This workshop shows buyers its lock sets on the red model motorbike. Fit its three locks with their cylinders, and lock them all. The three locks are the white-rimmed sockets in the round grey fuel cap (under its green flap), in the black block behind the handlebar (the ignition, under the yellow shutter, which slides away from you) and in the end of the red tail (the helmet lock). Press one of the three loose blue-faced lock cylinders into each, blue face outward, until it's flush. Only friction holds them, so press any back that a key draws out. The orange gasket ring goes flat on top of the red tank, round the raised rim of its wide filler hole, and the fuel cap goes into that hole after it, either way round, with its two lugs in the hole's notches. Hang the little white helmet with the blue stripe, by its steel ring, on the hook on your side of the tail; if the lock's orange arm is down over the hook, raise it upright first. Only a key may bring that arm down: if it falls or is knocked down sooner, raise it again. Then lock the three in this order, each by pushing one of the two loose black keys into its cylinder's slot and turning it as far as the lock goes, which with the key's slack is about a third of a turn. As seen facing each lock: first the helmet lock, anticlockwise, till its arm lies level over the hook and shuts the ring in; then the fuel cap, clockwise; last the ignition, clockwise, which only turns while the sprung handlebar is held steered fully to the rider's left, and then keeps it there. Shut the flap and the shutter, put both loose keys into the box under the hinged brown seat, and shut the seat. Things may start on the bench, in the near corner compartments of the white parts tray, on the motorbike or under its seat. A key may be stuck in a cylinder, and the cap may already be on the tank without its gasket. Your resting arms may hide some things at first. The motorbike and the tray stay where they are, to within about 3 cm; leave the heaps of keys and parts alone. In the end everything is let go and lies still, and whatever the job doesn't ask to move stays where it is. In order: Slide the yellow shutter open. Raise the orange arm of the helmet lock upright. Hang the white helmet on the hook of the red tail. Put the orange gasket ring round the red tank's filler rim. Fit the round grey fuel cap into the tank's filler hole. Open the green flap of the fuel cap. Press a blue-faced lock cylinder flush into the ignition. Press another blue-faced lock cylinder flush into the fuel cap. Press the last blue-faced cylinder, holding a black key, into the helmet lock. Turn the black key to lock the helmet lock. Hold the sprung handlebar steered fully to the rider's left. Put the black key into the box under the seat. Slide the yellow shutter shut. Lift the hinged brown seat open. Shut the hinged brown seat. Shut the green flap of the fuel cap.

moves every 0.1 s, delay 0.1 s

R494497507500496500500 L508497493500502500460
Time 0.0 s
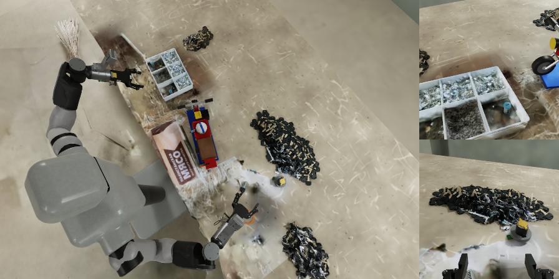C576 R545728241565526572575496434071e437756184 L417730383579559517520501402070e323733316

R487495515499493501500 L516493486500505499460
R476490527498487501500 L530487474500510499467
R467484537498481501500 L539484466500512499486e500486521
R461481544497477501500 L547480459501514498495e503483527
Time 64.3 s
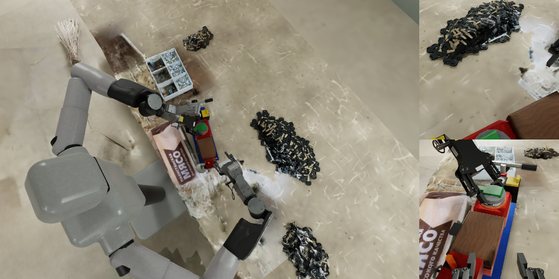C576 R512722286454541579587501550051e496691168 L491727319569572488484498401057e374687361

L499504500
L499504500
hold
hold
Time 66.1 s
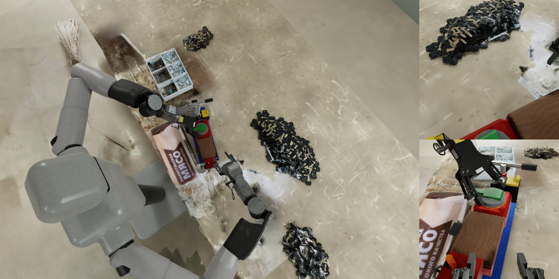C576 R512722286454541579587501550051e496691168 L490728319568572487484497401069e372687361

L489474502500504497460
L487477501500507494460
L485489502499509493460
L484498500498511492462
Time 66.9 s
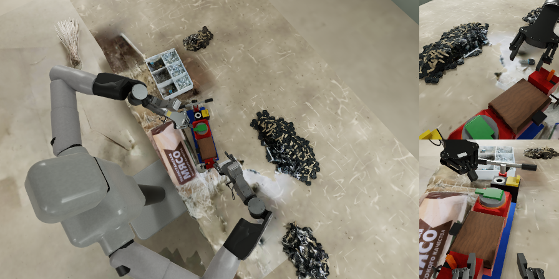C576 R512722286454541579587501550051e496691168 L480723319574559468461500408000e353687359

L494512499499503499500
L498506501
L499501500
hold
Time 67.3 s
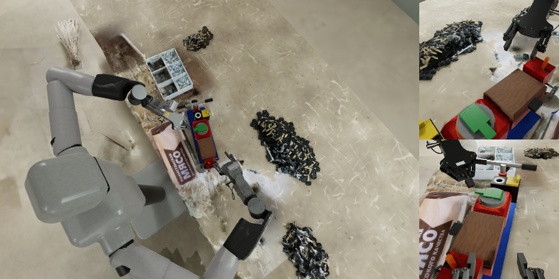C576 R512722286454541579587501550051e496691168 L478728319574558465457500410000e350688358

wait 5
L505505498
L510510495
L510511494
L508508495
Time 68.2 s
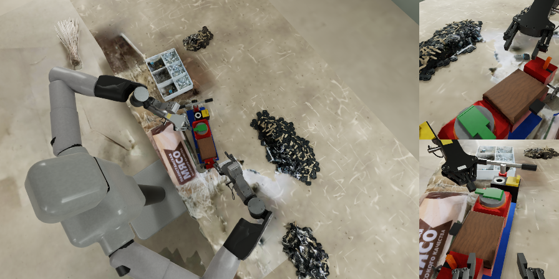C576 R512722286454541579587501550051e496691168 L480730318574558465457500410000e352689359

L509494498
L510482500
L514473503
L516471505
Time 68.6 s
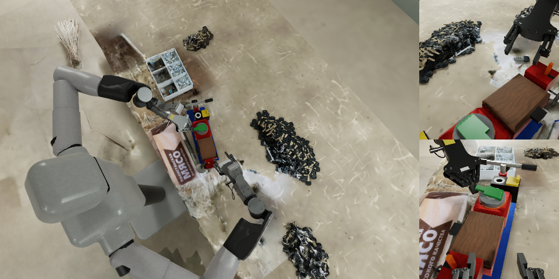C576 R512722286454541579587501550051e496691168 L483727317573558464457498410000e356689360

L519474506
L522477506
L525484506e525504502
L528488507e527506501
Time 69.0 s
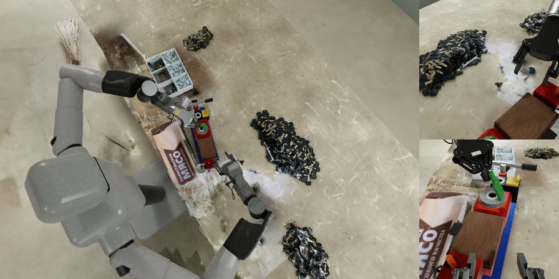C576 R512722286454541579587501550051e496691168 L491719319573558465457499410000e364688361

L529497507
L528503507
L525509506
L523514506
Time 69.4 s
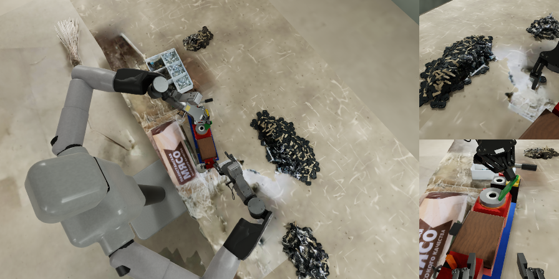C576 R512722286454541579587501550051e496691168 L503718322574557465457500410000e375690361

L517516504
L511515503
L505509501
L502504500
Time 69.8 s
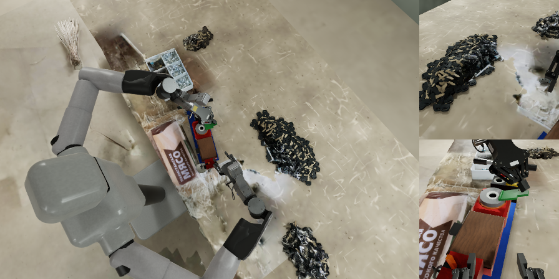C576 R512722286454541579587501550051e496691168 L508723324574558465457500410000e379691360

L498496500
L495492501
L489488505e489501501
L485485507e485500501
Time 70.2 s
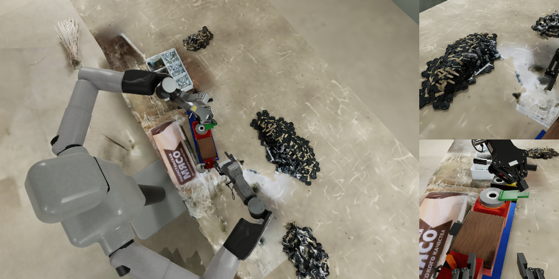C576 R512722286454541579587501550051e496691168 L507722324573558465457499410000e378691360

L487488507
L490491505
L495494502
L499497501
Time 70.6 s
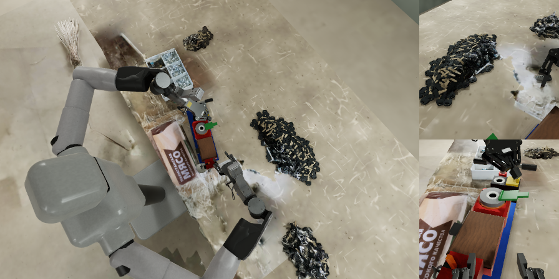C576 R512722286454541579587501550051e496691168 L502718327574558465457499410000e374690361

L500499500
hold
L492496507500501500526
L485494513501501501526
L473491527502499501520
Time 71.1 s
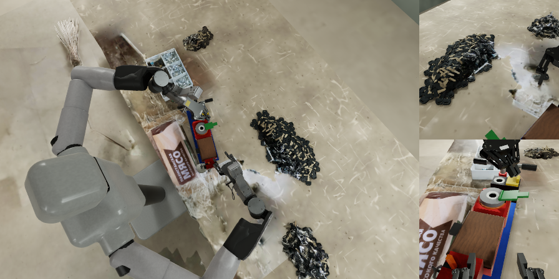C576 R512722286454541579587501550051e496691168 L500717328573558464456499410013e371690361

L462491534502500502500
L455494543502499503500
L453498545502499503500
L452504546502499503500e462501491
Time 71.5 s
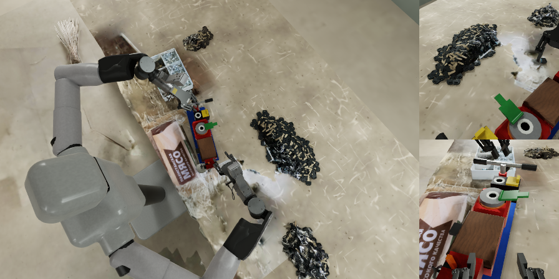C576 R512722286454541579587501550051e496691168 L484715342570562465455500410025e357687360

L453509547501499503500e465503490
L454517544500499503500
L454522544501499503500
L454527542501499504500
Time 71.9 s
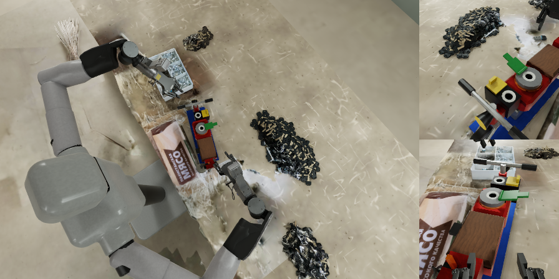C576 R512722286454541579587501550051e496691168 L465719359568565466455500411025e343687356

L455531542501499504500
L458534539501499504500
L460536536501498503500
L467532529501499503500
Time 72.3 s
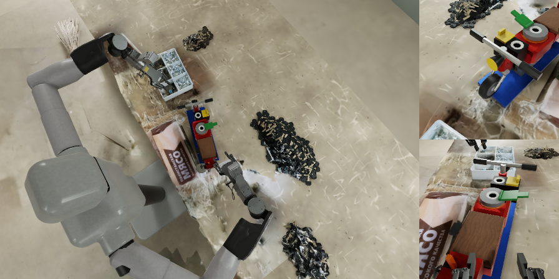C576 R512722286454541579587501550051e496691168 L448731375565568467455500411025e336686353

L472529525500499503500
L481520517
L486516512
L493508506
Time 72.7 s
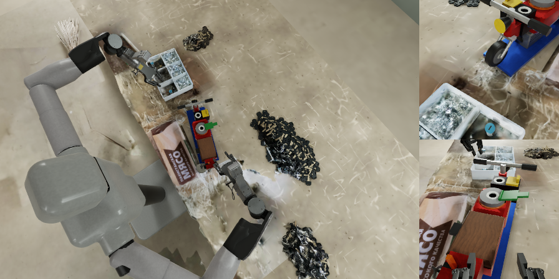C576 R512722286454541579587501550051e496691168 L438740384564570468455500411025e334686352

L497504502
hold
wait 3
L508504496
L517508492
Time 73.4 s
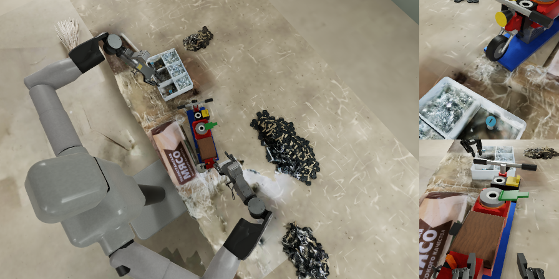C576 R512722286454541579587501550051e496691168 L437742385564570468456500410025e334686352

L524512487
L526515486
L520516489
L513515492
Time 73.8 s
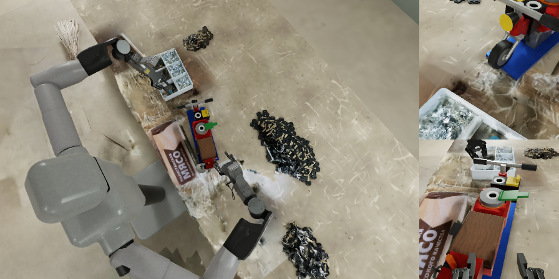C576 R512722286454541579587501550051e496691168 L446747381564570469456500410025e338688354

L508514495
L506513497
L503508499500500501474
L501503499500500501474
